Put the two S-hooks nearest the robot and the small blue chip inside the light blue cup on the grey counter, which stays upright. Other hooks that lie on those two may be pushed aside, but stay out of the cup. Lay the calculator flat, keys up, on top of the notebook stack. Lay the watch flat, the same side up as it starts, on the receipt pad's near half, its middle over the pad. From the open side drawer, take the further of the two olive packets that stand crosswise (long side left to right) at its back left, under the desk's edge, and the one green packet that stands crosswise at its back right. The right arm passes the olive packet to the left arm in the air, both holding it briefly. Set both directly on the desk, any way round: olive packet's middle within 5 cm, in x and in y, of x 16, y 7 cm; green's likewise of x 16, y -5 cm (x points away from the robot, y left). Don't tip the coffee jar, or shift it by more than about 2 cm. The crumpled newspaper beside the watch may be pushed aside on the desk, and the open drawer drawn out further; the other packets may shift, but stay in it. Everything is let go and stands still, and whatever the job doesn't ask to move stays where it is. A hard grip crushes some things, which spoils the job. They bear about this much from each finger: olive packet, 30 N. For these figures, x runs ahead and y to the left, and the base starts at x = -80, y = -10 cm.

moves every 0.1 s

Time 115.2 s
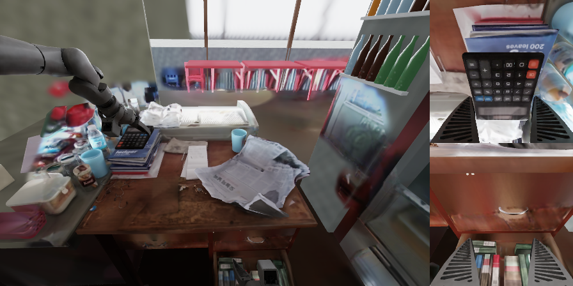C533 R535675324499562578600500502119e547583181 L407606430501583555400501500119e416501307 E500533

L491524511498502502500
L498521502
L498517500
L498510500
L498505501
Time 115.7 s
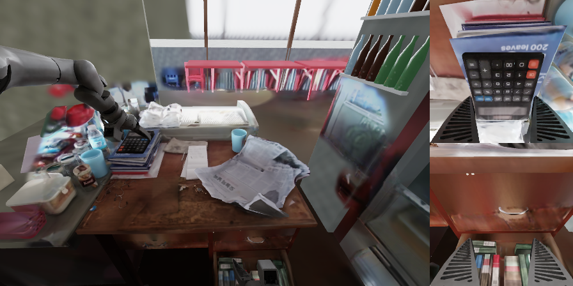C533 R535675324498562578600500502119e547583181 L406613432501584553400501501119e420507311 E500533

L498502501
L498501501
L498501501
L498501501
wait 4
L500500500500500500514
hold
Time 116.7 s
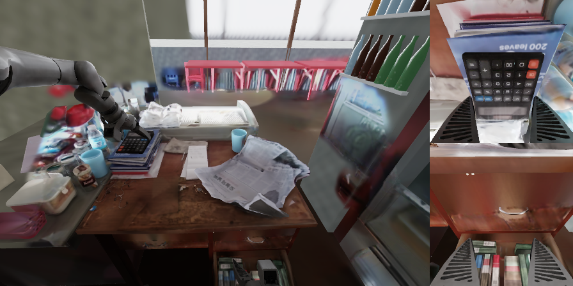C533 R535675324498562578600500502119e547583181 L405613432501584554400500501119e420507311 E500533

hold
hold
hold
L500492496
L500483492
L499474481500500500495
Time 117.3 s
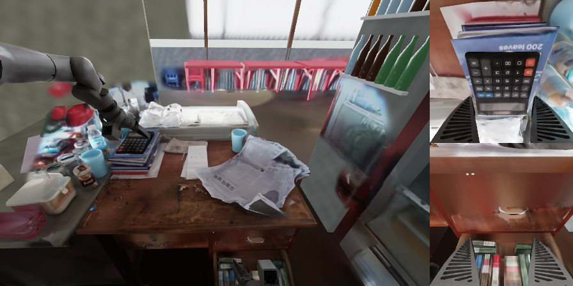C533 R535675324499562578600500502119e547583181 L405609430500584554400499501118e417504308 E500533

L499471470500500499495
L500479454500500498490
L500490443500500499490
L499496439500495497490
L497497440499490495490e453508444
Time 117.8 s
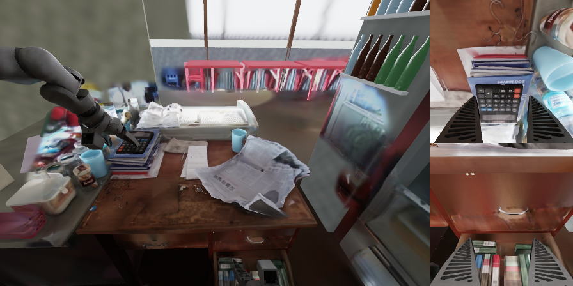C533 R535675324498562578600500502119e547583181 L403605404498585552400500496100e397496287 E500533

L494501445496481492490
L491508447492474490490
L489510456491470490490
L488510464492469491490
L488511468491469491490
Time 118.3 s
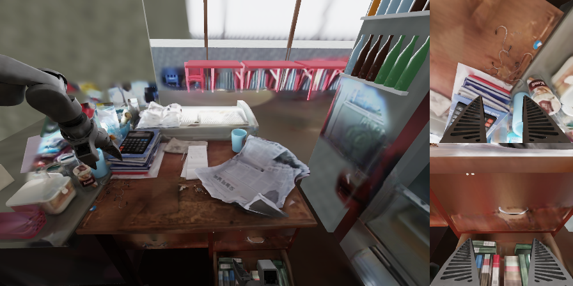C533 R535675324498562578600500502119e547583181 L397611380490593536415510449078e387501274 E500533

L488512468491469491490
L487513469491468491490
L488514468490468490490
L487515467490469491490e502496501
L485515467490468491490e503495501
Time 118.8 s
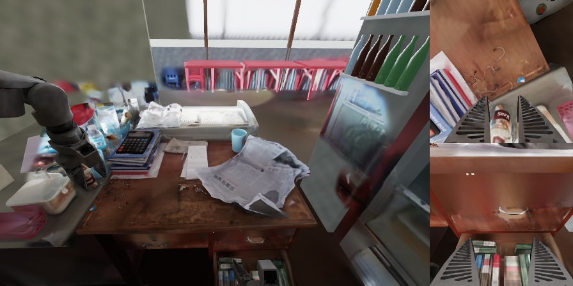C533 R535675324498562578600500502119e547583181 L391619362492599513457508410057e386503273 E500533

L486506474492469492490
L486508473492470492490
L490509476493477494490
L493508482495483495490e503495503
L498504490497492497490e505492504
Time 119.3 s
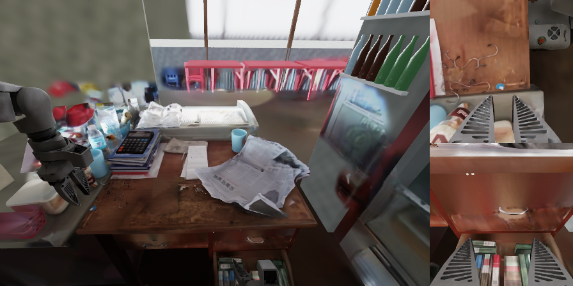C533 R535675324498562578600500502119e547583181 L386625349501600499496499400038e386503273 E500533

L498493504501498500491
L502496504501500500495
L502498502
L503499501
L503499500
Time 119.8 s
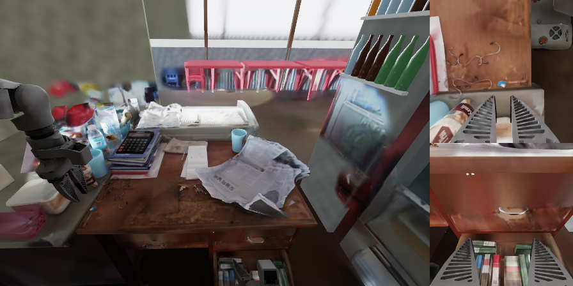C533 R535675324498562578600500502119e547583181 L385623350500600500498500400029e387501273 E500533

L503499500
hold
hold
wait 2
L503509500
L506518500500499500500
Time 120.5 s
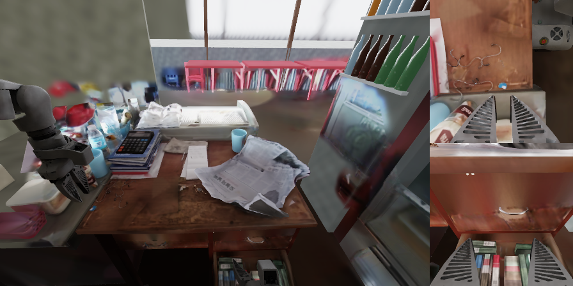C533 R535675324498562578600500502119e547583181 L387625351501600500498500400029e387502274 E500533

L510528499499498500500
L512534498499497500500
L507529497
L503522496
L501514498
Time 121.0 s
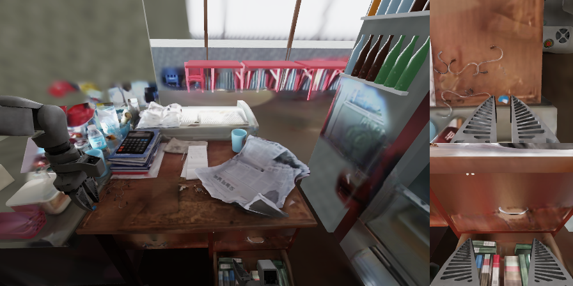C533 R535675324498562578600500502119e547583181 L391637351501600500501500400029e388504279 E500533

L499509498
L499504500
L499502500
hold
L498501500
L498501500
hold
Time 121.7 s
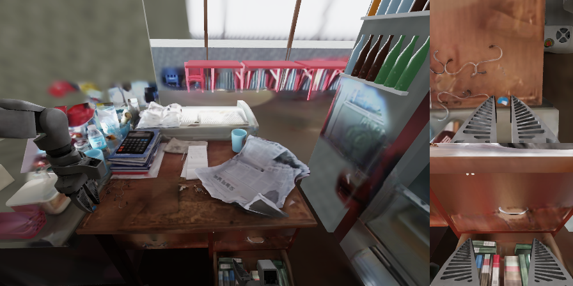C533 R535675324498562578600500502119e547583181 L391638351501600500501500400029e388505280 E500533

hold
hold
hold
L500501500
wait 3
L500500500500500500495
L500500500500500500495
L500500500500500500495
L500501500500500500495
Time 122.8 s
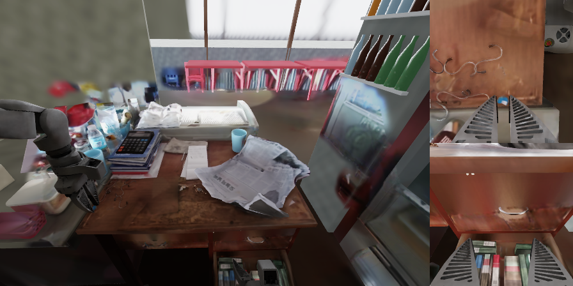C533 R535675324498562578600500502119e547583181 L390638351501600500501500400023e388505280 E500533

L500500500500500500495
L500500500500500500495
L500500500500500500495
L500500500500500500495
L500500500500500500509
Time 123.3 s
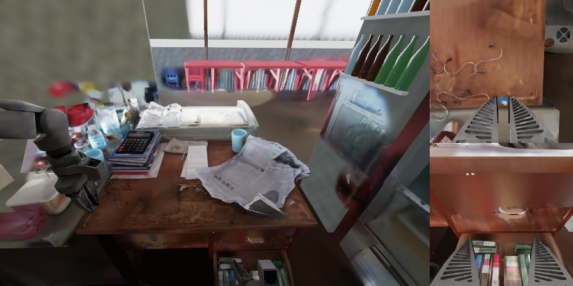C533 R535675324498562578600500502119e547583181 L390638351501600500501500400022e388505280 E500533

hold
hold
hold
L500492500
L500484500
L498469507500503502500
